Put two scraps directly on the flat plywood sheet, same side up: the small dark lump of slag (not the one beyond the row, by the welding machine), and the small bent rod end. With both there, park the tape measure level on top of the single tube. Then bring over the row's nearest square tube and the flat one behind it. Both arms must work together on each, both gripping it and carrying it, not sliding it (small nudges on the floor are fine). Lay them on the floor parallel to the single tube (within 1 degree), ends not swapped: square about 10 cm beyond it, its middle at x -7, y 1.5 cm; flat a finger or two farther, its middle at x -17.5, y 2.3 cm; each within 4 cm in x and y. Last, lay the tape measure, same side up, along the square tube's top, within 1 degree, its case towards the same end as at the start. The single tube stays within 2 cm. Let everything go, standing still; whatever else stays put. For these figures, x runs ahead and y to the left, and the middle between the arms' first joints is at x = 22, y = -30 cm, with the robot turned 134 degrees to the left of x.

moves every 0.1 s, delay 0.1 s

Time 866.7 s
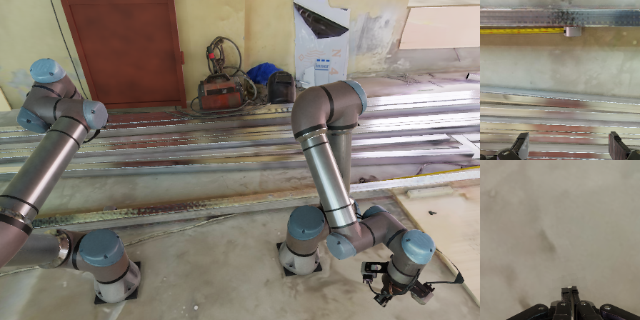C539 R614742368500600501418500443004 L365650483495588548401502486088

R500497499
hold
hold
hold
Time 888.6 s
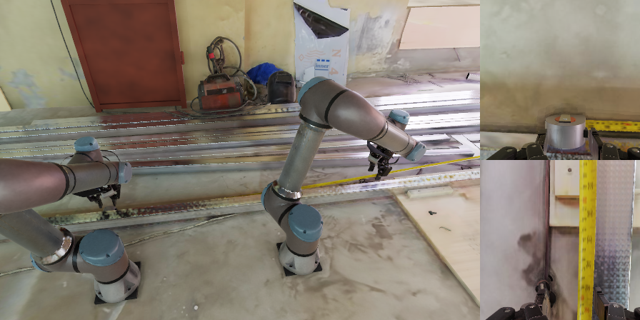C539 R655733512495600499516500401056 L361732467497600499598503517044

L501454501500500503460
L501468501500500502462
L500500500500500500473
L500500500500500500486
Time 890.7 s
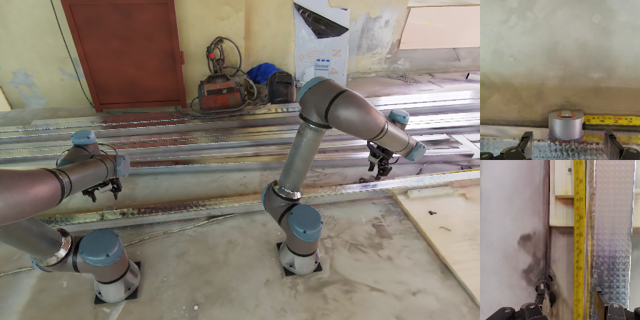C539 R655733512495600499516500401056 L361729467498600500598502517080

L500506500
L500506500500500499500
L499505500
L499505500
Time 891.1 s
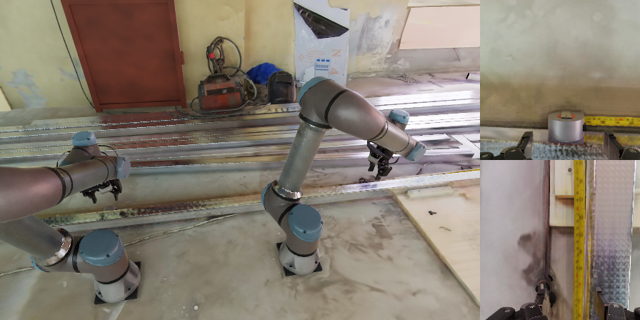C539 R655733512495600499516500401056 L361730467498600500598502517080

L499504500
L500504500
L500504500
L500504500500500499500
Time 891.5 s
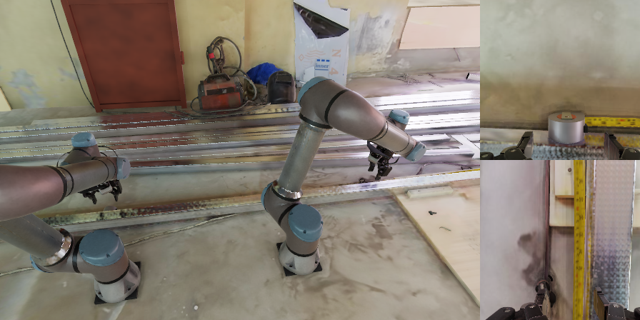C539 R655733512495600499516500401056 L361731467498600500598502517080

L500504500
L499504500
L499504500
L499504500
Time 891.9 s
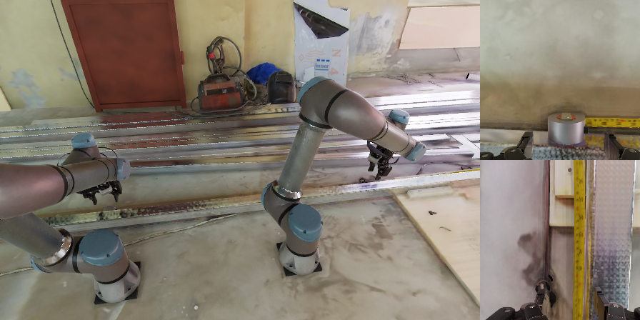C539 R655733512495600499516500401056 L361732467499600500598501517080

L500504500500500499500
L500503500
L500503500
hold
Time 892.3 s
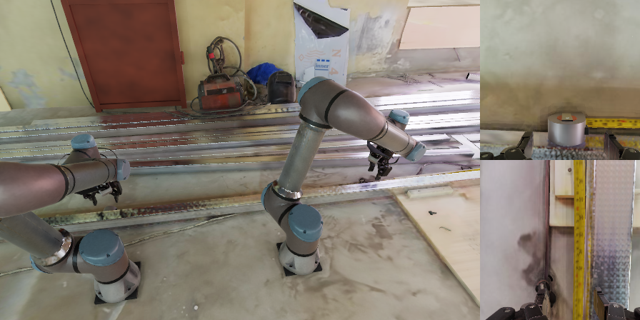C539 R655733512495600499516500401056 L361733467500600500598500517080

hold
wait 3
L500506500
L500512500
L500517500
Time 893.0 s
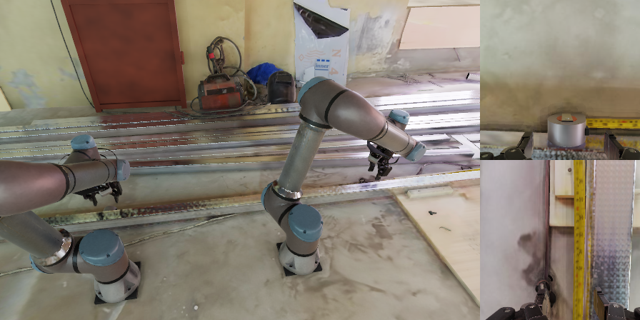C539 R655733512495600499516500401056 L361734467500600500598500517080

L500517500
L500519500
L500520500
L500521500
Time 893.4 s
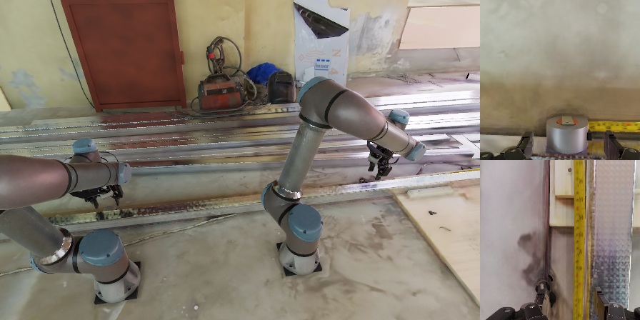C539 R655733512495600499516500401056 L361738467500600500598500517080

L500521500
L500520500
L500519500
L500517500
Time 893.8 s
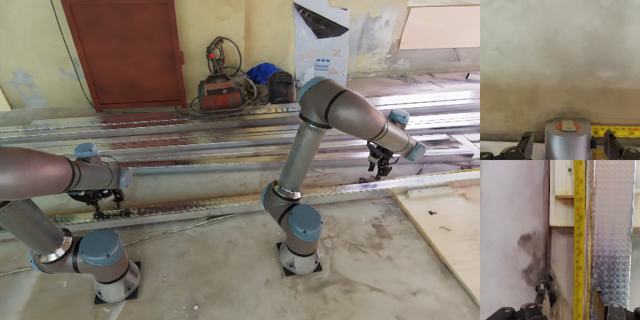C539 R655733512495600499516500401056 L361743467500600500598500517080

L500513500
L500511500
L500510500
L500508500
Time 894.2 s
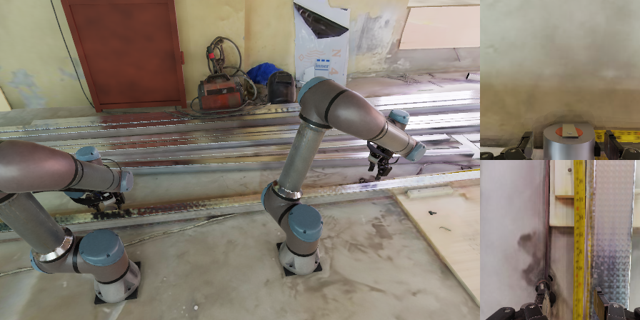C539 R655733512495600499516500401056 L361747467500600500598500517080

L500506500
L500503500
hold
L500501500500500500471
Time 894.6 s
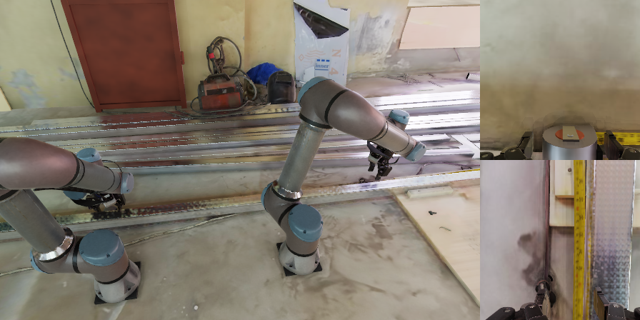C539 R655733512495600499516500401056 L361748467500600500598500517080

L500500500500500500471
L500500500500500500471
hold
L500500500500500500482
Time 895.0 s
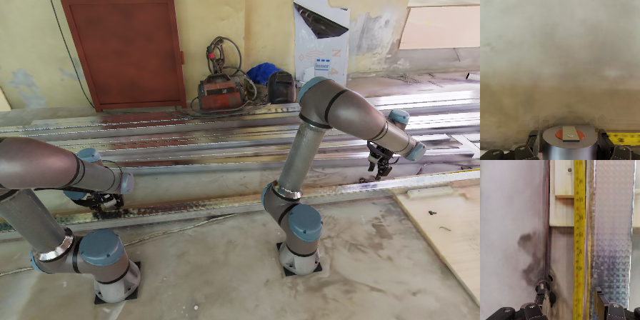C539 R655733512495600499516500401056 L361748467500600500598500517055

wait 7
L500500501
L500500502
L499500505
L499500507
L499500508
L499500507
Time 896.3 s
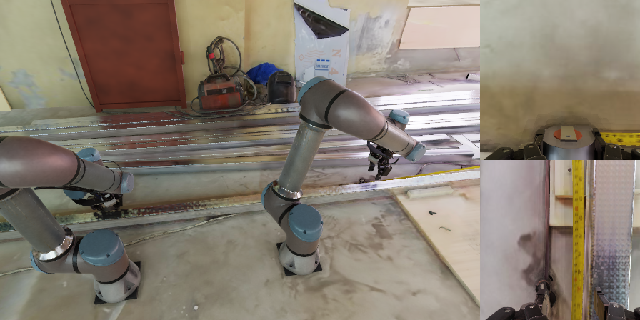C539 R655733512495600499516500401056 L361748468500600499598500517055

L499500507
L499499506
L499499506
L499499506
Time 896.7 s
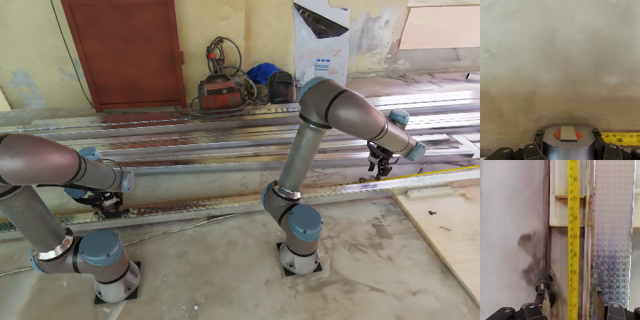C539 R655733512495600499516500401056 L360748469500600500598500517055

L499500506
L499500506
L499500506
L500500505
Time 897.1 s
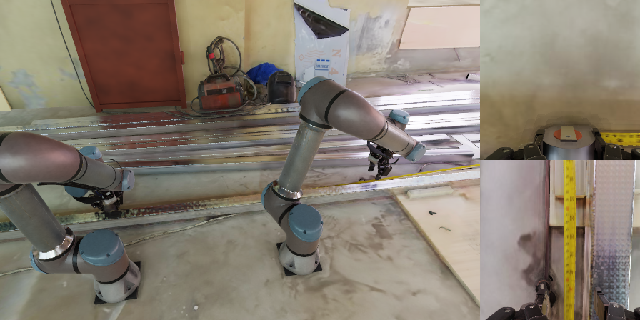C539 R655733512495600499516500401056 L360748470500600499598500517055

L500500504
L500499504
L500499504
L499499505
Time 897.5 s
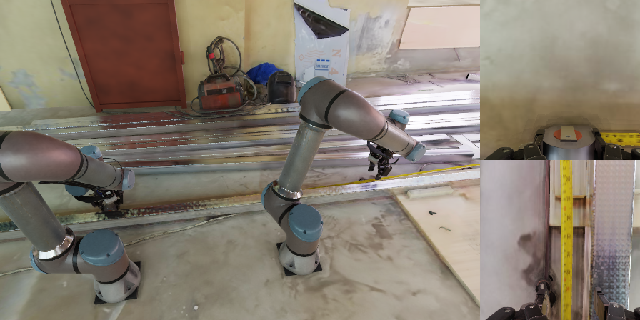C539 R655733512495600499516500401056 L360748471500600500598500517055

L499500505
L499500505
L499500505
L499500505
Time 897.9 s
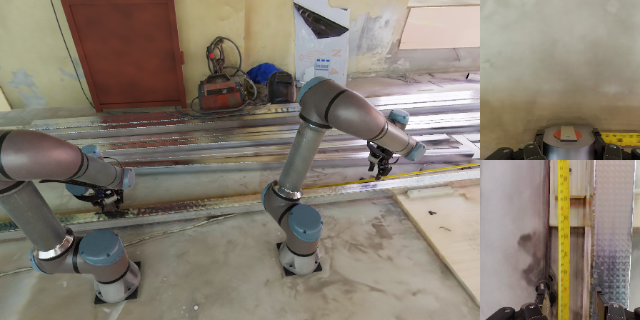C539 R655733512495600499516500401056 L360748472500600499598500517055

L500500504
L500500503
hold
hold
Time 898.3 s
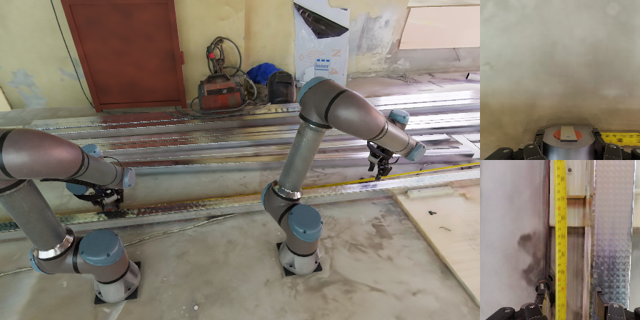C539 R655733512495600499516500401056 L360748473500600500598500517055

hold
L500499501500500500524
L500499500500500500524
L500499500500500500524
L500499500500500500524
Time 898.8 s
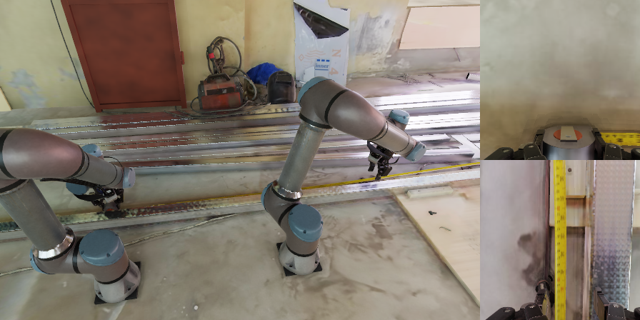C539 R655733512495600499516500401056 L360748473500600499598500517065

L500499501501500500514
hold
hold
hold
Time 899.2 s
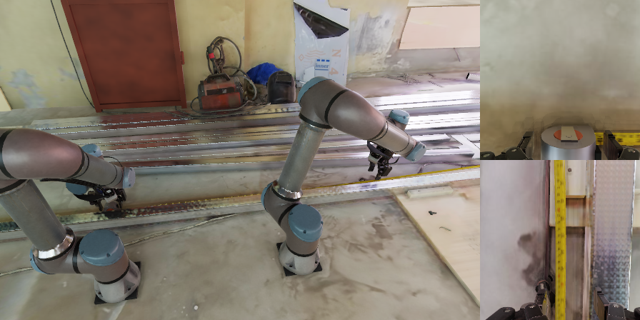C539 R655733512495600499516500401056 L360748473500600500598500517079

hold
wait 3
L500497499
L500493499
L500484498
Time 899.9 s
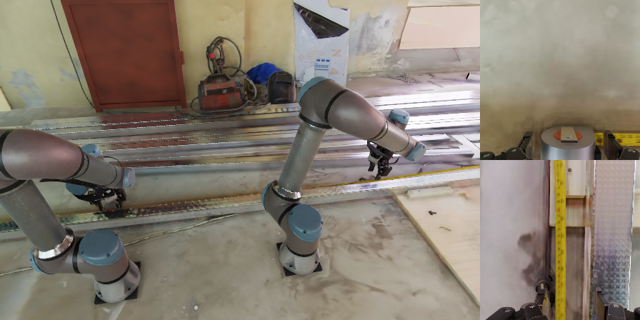C539 R655733512495600499516500401056 L360748473500600500598500517079

L500477498
L500470499500498500500
L500466499500496500500
L501467499500489500468
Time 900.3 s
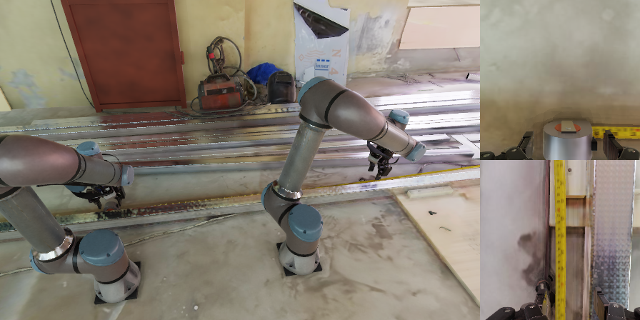C539 R655733512495600499516500401056 L360742472500600500598500518079

L501469499500483500468
L501478499500468500468
L500485500500455500490
L500491500500438500480
